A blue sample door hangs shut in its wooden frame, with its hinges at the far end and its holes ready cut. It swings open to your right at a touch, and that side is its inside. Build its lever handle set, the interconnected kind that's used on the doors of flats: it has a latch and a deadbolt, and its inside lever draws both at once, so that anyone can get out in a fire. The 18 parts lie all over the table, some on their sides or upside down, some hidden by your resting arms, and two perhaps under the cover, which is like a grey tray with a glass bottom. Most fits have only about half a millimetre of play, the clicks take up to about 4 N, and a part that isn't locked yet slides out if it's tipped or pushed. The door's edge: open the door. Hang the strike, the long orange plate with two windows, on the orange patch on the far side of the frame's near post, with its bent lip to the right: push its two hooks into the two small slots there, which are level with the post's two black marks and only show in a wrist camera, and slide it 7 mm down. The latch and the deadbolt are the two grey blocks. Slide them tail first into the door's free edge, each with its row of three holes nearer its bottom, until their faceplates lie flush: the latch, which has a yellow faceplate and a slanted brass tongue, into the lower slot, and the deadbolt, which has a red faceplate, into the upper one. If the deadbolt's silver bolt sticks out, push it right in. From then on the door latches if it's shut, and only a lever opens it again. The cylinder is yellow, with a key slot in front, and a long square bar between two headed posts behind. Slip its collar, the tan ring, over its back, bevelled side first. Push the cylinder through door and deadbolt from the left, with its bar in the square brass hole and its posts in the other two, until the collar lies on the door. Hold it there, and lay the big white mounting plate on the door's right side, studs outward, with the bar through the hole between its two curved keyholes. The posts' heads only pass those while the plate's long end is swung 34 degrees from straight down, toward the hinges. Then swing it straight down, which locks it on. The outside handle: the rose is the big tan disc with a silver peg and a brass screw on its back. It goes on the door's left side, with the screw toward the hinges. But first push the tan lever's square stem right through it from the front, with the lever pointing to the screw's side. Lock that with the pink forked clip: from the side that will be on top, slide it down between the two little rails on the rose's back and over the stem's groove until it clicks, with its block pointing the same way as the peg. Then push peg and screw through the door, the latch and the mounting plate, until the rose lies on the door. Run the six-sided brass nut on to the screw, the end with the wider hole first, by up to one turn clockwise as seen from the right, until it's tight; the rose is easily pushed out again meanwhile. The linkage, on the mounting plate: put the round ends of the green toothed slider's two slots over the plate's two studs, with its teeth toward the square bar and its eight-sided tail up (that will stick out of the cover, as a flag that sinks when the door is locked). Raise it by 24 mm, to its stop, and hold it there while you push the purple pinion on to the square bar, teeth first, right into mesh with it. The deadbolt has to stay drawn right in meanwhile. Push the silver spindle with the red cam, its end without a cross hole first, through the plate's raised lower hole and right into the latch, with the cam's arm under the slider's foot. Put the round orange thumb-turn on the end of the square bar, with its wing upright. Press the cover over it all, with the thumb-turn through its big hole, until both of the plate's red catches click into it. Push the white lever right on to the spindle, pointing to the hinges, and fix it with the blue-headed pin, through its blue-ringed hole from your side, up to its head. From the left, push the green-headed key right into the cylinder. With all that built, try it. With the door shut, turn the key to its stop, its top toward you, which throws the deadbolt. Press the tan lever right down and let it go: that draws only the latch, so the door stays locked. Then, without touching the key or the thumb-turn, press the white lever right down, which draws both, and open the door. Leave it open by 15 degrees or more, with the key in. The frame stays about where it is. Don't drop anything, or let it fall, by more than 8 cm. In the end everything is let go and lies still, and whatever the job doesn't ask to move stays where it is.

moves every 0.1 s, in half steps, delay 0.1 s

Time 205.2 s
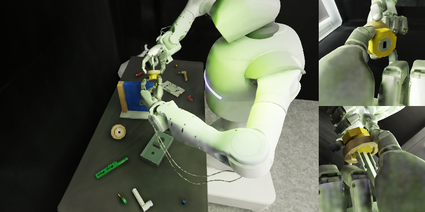C546 R492626426505547412600499505057e556583533 L493630419528477593422551536042e559612314

hold
hold
hold
hold
R500500500498498499521
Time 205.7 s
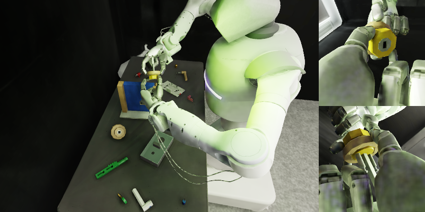C546 R492627426505547412600499505057e556583533 L492630419528477593422551536042e559612314

R500500500498498499521
R500500500500500500518
hold
hold
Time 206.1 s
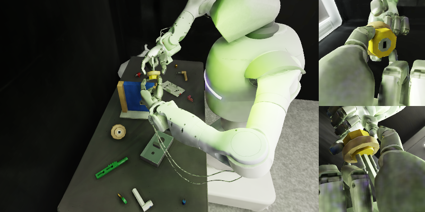C546 R493627426506547412600499506073e556583533 L492630419528477593421551536042e559612314

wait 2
R500494508
R498492514
R498492516
R499494510
